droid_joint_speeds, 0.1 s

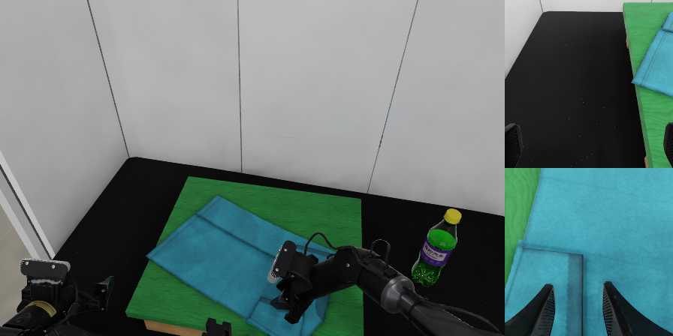R joints 37 72 -46 32 45 -61, 181 -62 150, 12 58 -80, 98 -18 1, 34. L joints 1 -1 -29 2 62 -1, 107 316 204, 86 7 -51, 6 -100 -2, 101. Camera -265 -93 877, 74 15 -66, 19 -98 0

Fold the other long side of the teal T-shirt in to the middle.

[-0.01, -0.04, 0.08, 0.08, -0.04, -0.03, 0.64, 0.00, 0.00, 0.00, 0.00, 0.00, 0.00, 0.00]
